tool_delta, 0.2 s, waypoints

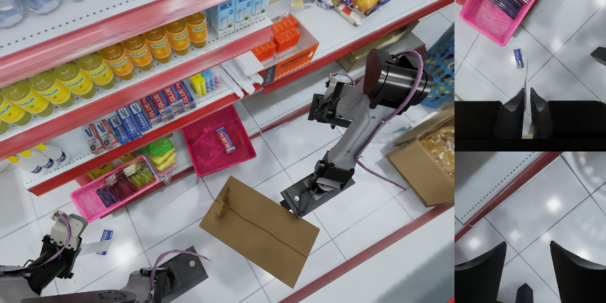R 373 829 462, 11 78 62, 98 0 -17, 61. L -412 680 -35, 0 86 51, 93 19 -32, 7. Camera 1154, 0 94 34, 100 0 0

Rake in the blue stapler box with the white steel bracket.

R500500500500500500501 L527524493493499507493
